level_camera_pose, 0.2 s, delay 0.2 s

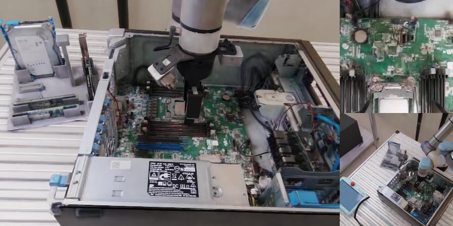R 71 436 432, 0 100 -5, -1 -5 -100, 88. Camera 472, 5 72 69, 100 -7 0
R518609358500600495499495400088

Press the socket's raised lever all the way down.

R518606358499600495499495400089
